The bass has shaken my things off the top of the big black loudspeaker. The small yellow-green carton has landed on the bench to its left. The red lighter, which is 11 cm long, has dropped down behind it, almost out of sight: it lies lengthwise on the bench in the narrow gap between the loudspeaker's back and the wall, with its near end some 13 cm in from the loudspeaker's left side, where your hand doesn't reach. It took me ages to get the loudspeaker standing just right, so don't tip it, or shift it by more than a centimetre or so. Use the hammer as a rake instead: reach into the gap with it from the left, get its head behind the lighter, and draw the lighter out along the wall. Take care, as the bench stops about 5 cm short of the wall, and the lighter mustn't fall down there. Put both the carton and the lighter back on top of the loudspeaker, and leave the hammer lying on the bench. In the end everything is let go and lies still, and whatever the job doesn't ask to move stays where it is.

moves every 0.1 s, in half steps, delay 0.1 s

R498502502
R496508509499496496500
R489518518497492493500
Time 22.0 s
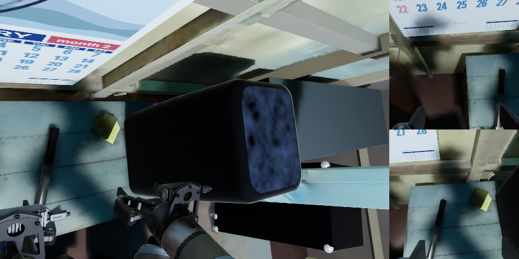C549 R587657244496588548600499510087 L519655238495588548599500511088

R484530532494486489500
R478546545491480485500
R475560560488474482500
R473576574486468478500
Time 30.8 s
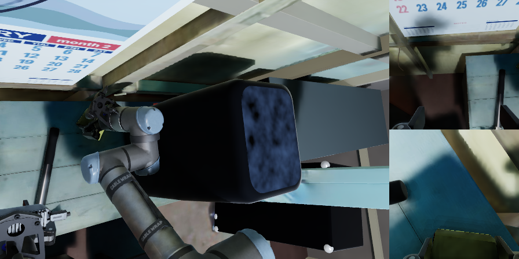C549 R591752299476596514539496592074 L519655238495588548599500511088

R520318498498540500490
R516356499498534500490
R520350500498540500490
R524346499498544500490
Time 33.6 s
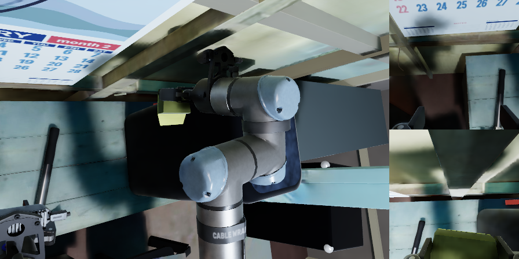C549 R606649299497597523599500514074 L519655238495588548599500511088

hold
R504484491
R507468482
R514434465502498500490
R521402447504498497490
R524378434506498497490
R529364425507498497490
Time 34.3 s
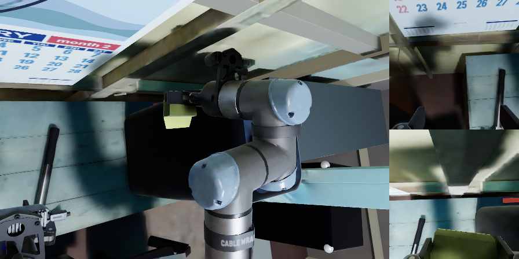C549 R608643296497597523599500514074 L519655238495588548599500511088

R528356421507498497490
R527354418507496497490
R527352418505496495490
R529352417505496495490
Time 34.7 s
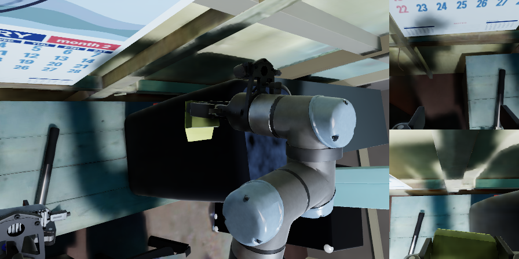C549 R611626287498597526599498515074 L519655238495588548599500511088

R525372426506498497490
R521390437
R514426457
R507452472
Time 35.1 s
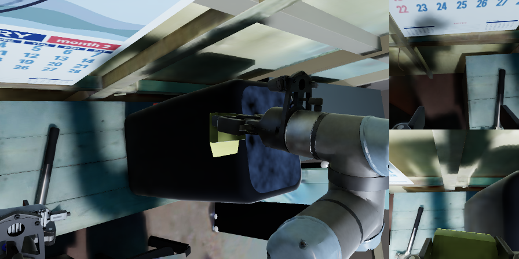C549 R615609278500596528599496515074 L519655238495588548599500511088

R503476485
R501490494
R497496496
hold
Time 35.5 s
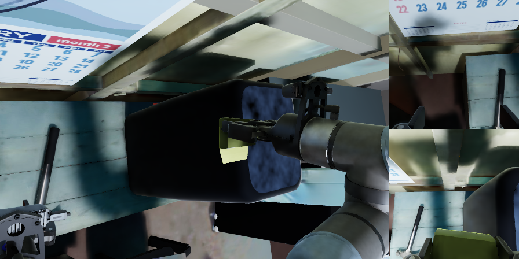C549 R616606276500596529599496515074 L519655238495588548599500511088

hold
R522504500
R586516494
R665532479
R733544460
R700538460
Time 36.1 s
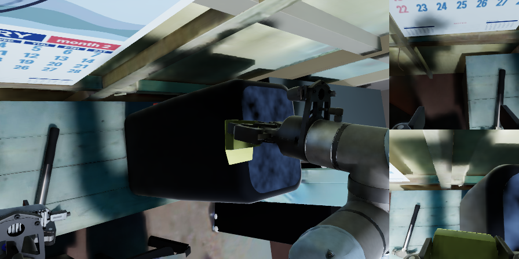C549 R627608275500596528599496516074 L519655238495588548599500511088

R706540447
R667534448
R622524458
R578516471
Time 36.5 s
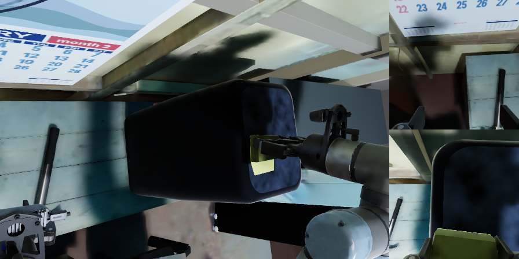C549 R651613269500596528599496516074 L519655238495588548599500511088

R543508482
R520504490
R511502494
R506500497
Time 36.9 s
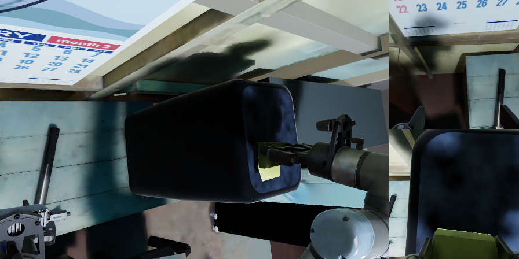C549 R655614267500596528599496516074 L519655238495588548599500511088

hold
hold
hold
hold
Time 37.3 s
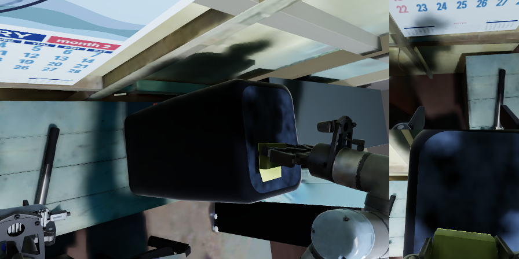C549 R656614267500596529599496516074 L519655238495588548599500511088

hold
R498502500 L506500501498498500493
R498504500 L515500501498496500493
R498506500 L516500501496496499493
R498508500 L521500502496494499487
R500508500 L521500502496494499490
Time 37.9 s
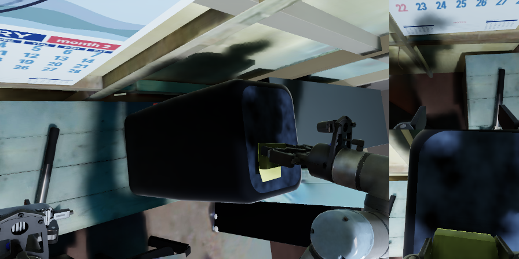C549 R656614267499596529599496515074 L520655238495588547599500512083

R500508500 L521500502496494499494
R500508500 L519500503496494501494
R500506500 L517500503496496501490
R500506500 L515500501496496501493
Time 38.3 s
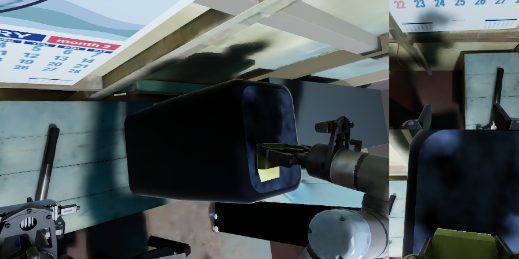C549 R656615267499596529599496515074 L523656238494589545599500515075

R500506500 L515500501496496501493
R500504502 L513500502496496501493
R500504502 L513500502
R500504500 L511500502
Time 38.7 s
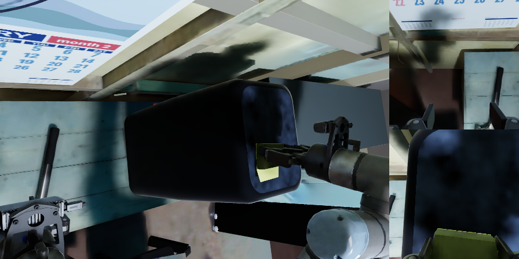C549 R656616267499596529599496515074 L525656238493590544599500516068

L508500500
L508498500498498498493
R500504500 L508498500498498498493
L508498500498498498493
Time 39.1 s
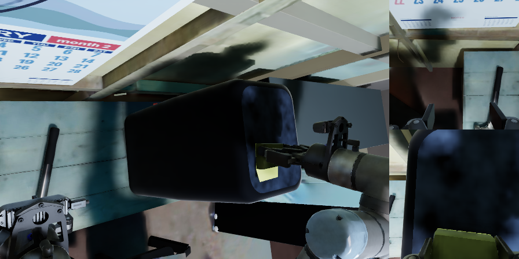C549 R656616267499596529599496515074 L525656238492590543599500517068

L508500500
L508500500
R500502500 L508500500498498500500
L509500502
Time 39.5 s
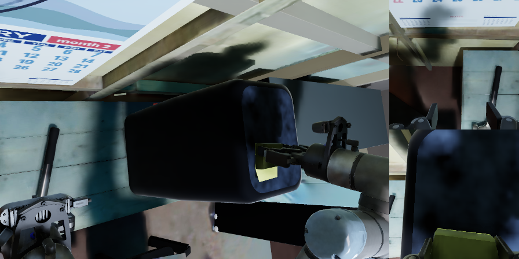C549 R656617267499596529599496515074 L526656238493590542598500517061

R500502500 L509500502
R500504500 L509500502498496500500
L506500501
L504498501
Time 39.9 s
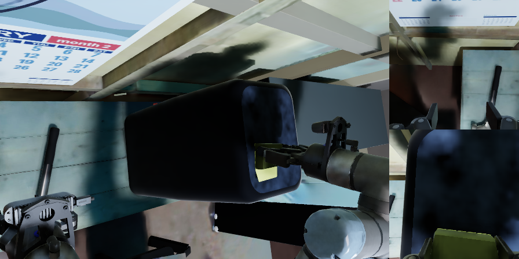C549 R656617267499596529599496515074 L528656238492591542598500518061

hold
hold
hold
hold
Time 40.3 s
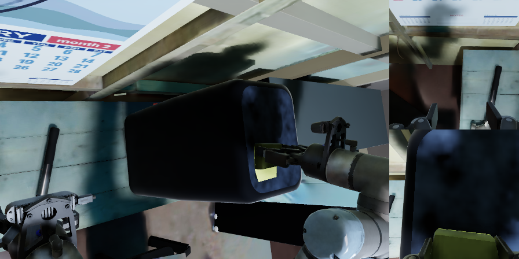C549 R656617267500596529599496515074 L528656238492591541598500519061

R500498500500498498514
R500498500500498498514
R500498500500500498514
R500498500500500500514
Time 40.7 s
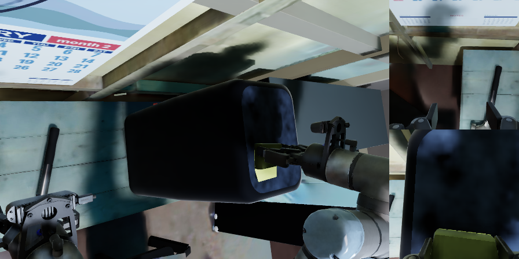C549 R656617267500596528599495516075 L528655238492591541598500519061

R500500500500500500511
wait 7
R500476500
R500452500
R486412492500500500488
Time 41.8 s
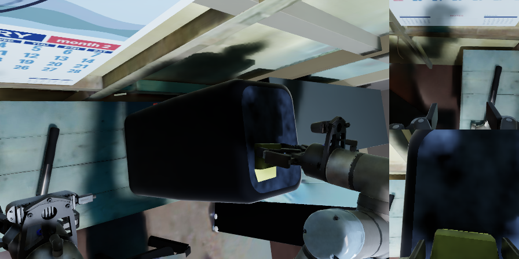C549 R656617267500596528599495516087 L528655239492591541598500519061

R475382484500500500488
R459384475500500500474
R449396467500500500474
R456428474500500500485
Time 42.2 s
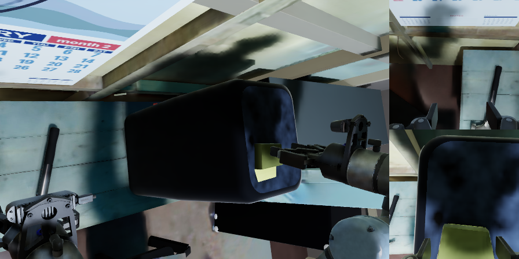C549 R654605266500596529599495516076 L528655239492591541598500519061

R470454479500500500486
R482476489
R491488494
R495494497
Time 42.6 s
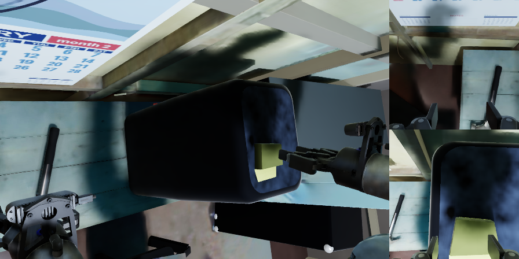C549 R649598263500596529599496516061 L528655239492591541598500519061

R498498498
hold
hold
hold
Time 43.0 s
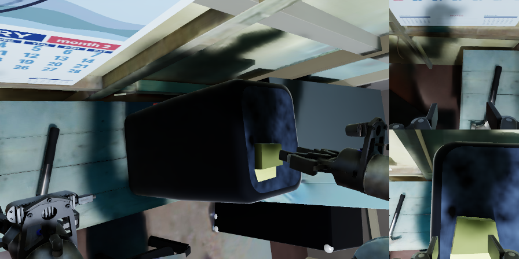C549 R649597262500596529599495516061 L528655239492591541598500519061

hold
L503514507498502498500
L517550525489506498500
L538606550479512496500
L564674571466518494500
L592742578454524492500
L581706562460520493500
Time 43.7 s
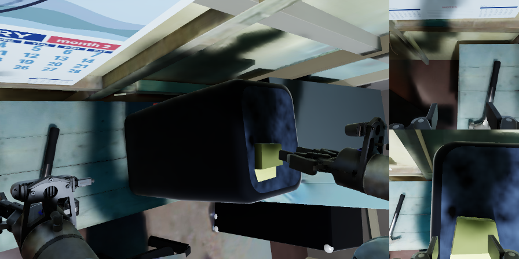C549 R649597263500596529599495516061 L532666244495594535599500515061

L598748546452524495500
L574686527465518497500
L594730511457520498500
L607764486451522499500
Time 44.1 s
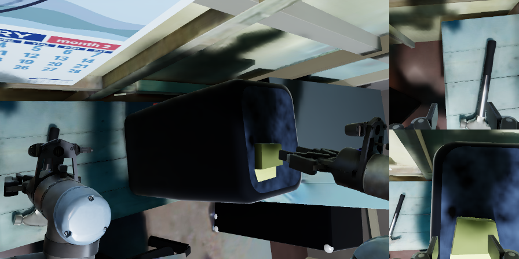C549 R649597263500596529599495516061 L542693251499598517600500506061

L588720481459518500500
L596740457457520500500
L590734438458520502500
L569682446466516502500
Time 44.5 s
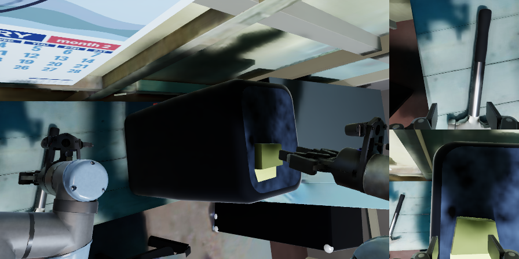C549 R649597263500596529599495516061 L554722249500600499600500498061

L562668439468516502500
L545628449476512503500
L531590461484508501500
L519556474490506500500
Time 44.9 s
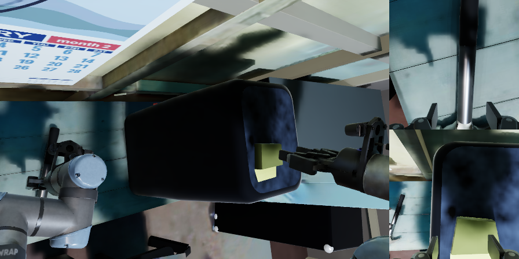C549 R649597263500596529599495516061 L562744242499599485600500491061

L510530486494502501500
L505516493
L503508495
L502504498
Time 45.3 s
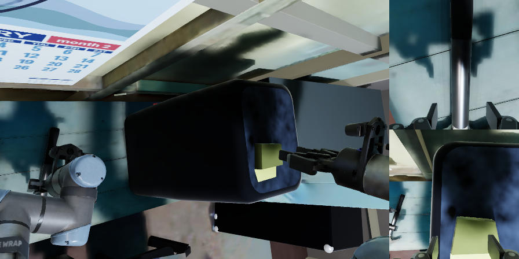C549 R649597263500596529599495516061 L563747240498599483600500490061

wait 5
L500504502
L500510502
L500516502
L500522502
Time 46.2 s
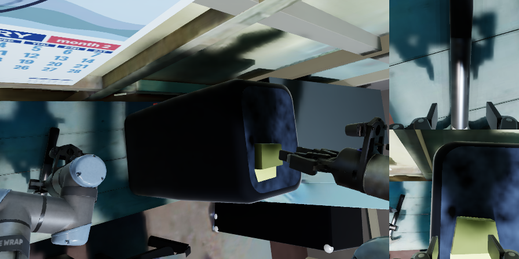C549 R649597262500596529599495516061 L563748240498598482600500490061

L500524498
L500524498
L500520498
L500520498500500500494
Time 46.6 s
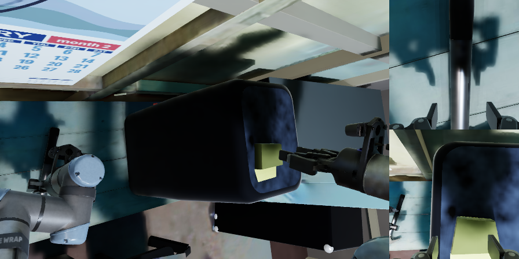C549 R649597262500596529599495516061 L563751240498598482600500490061

L500518500500500500494
L500518500500500500494
L500516500
L500516498
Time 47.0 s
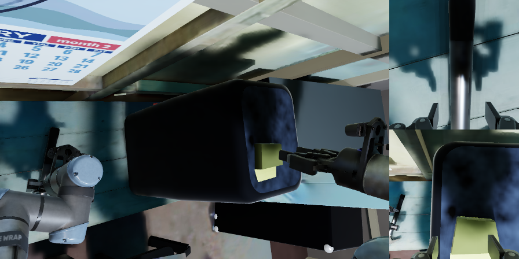C549 R649597262500596529599495516061 L563753240498598483600500490055

L500514498
L500514498
L500512498
L500510500
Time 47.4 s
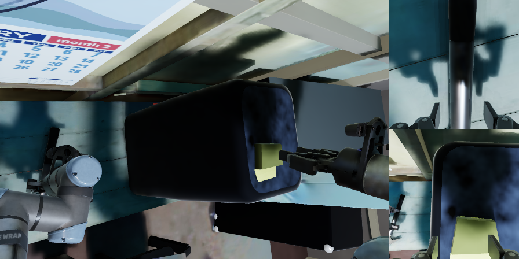C549 R649597262500596529599495516061 L563755240498598483600500490055

L500510500
L500508500
L500508500
L500508498
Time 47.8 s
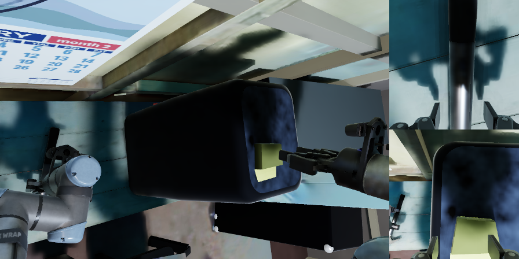C549 R649597262500596529599495516061 L563756240498598483600500490055

L500508498
L500510498
L500510498
L500510498
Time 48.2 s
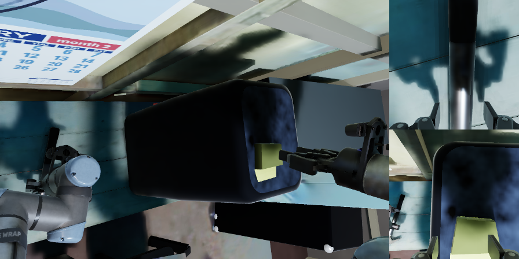C549 R649597262500596529599495516061 L563757240498598483600500490055

L500510500
L500508500
L500506500500500500460
L500504498500500500460
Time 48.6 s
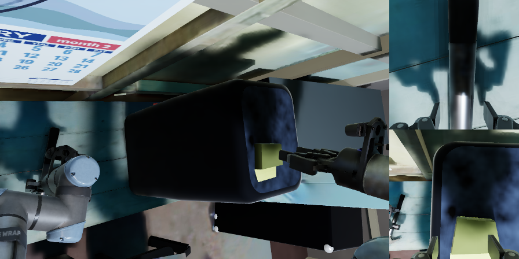C549 R649597262500596529599495516061 L563757240498598483600500490055

L500502498500500500460
hold
L500500500500500500460
L500500500500500500467
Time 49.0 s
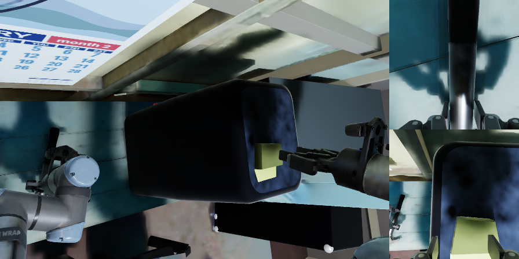C549 R649597262500596529599495516061 L563758240498598483600500490030

L500500500500500500472
L500500500500500498472
L500500500500500498472
hold
hold
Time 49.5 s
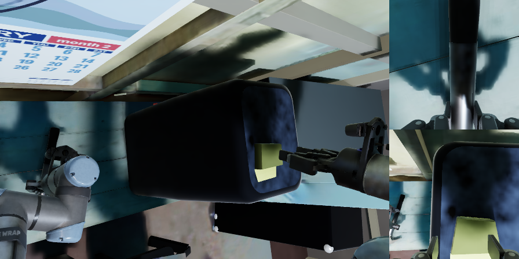C549 R649597262500596529599495516061 L563758240498598482599500490028

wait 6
L500486500
L500474500
L502442502504502499490
L503412507508502499490
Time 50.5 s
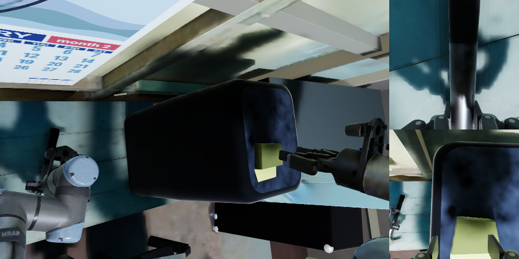C549 R649597262500596529599495516061 L563757239499598482599500490028

L508390519520506496490
L513378524529510492490
L517378534541514490490
L522380539548518487490
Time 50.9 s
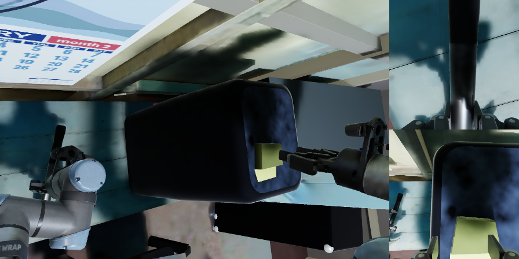C549 R649597262500596529599495516061 L564746241500599488599499488028

L524384542554520486490
L527386544558520483490
L527386546560520483490
L527386546562520482490
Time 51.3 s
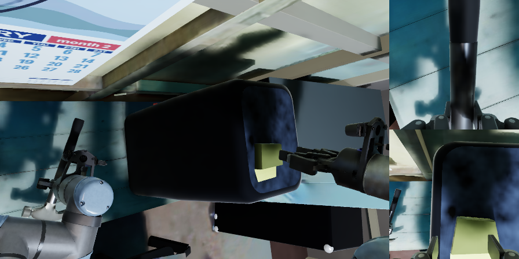C549 R649597262500596529599495516061 L567732246505599509598497480028

L527386546562520484490
L527384546562522484490
L527384546562522484490
L527384546562522484490
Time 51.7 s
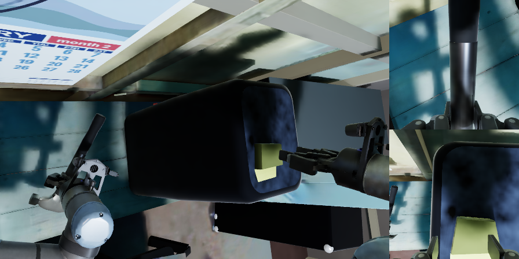C549 R649597262500596529599495516061 L570719251514593533595496470028

L527384546562522484490
L527384546562520484490
L527384544562520482490
L527382544562520482490
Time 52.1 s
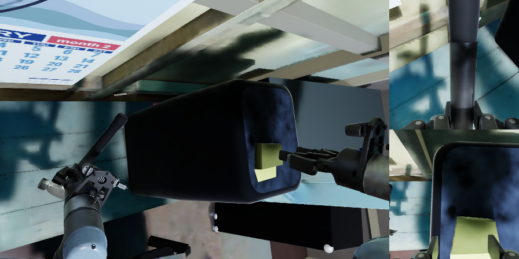C549 R649597262500596529599495516061 L574705257525579556592499460028

L527382544562522482490
L526382542562522484490
L526382542562522484490
L526384542562522484490
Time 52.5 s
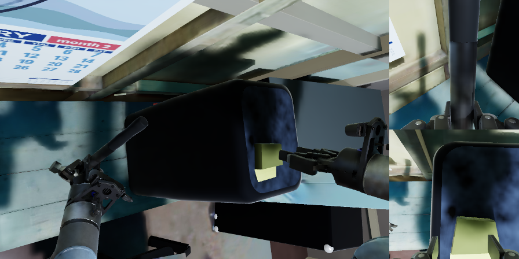C549 R649597262500596529599495516061 L577691263536560571588503452028

L526384542562520484490
L526384542562520484490
L526390538558520485490
L523396536556518485490
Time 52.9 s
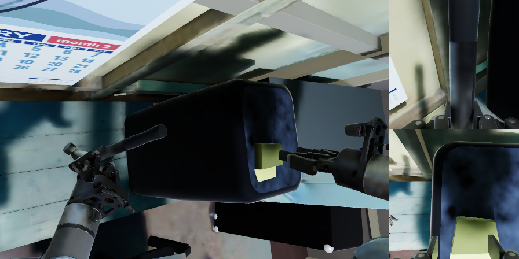C549 R649597262500596529599495516061 L580679267545541580585509447028

L518414529547516489490
L515430524537512491490
L509452515523508494490
L506470509516506497490
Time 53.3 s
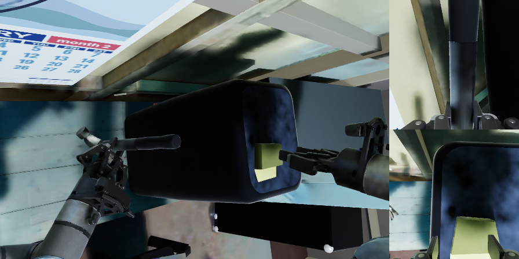C549 R649597262500596529599495516061 L583669271552522582582516444028

L503480506508502499490
L501488504
L498490502
L498492502
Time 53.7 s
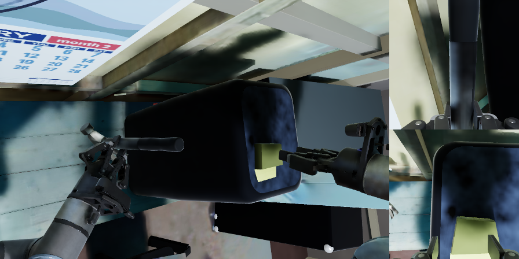C549 R649597262500596529599495516061 L583667272554518582581517444028

L498494500
L500496500
hold
hold
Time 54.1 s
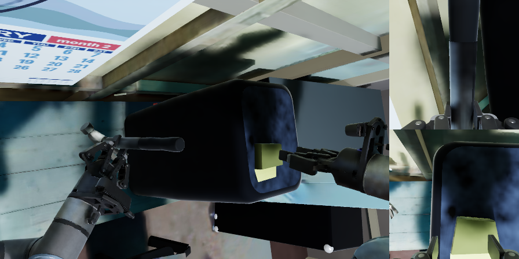C549 R649597262500596529599495516061 L583666272553517583581518444028

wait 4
R494500503
R483506505499506504500
R463512511496512509500
R442520517492518514500
R419528522490526520500
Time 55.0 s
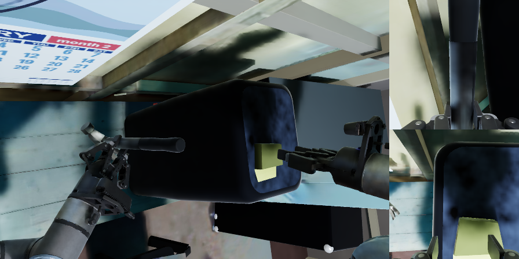C549 R646598263499596528599498513061 L583666272553517583581518444028

R397536526486534523500
R377542525483540528500
R360546525479546528500
R347548519475550529500
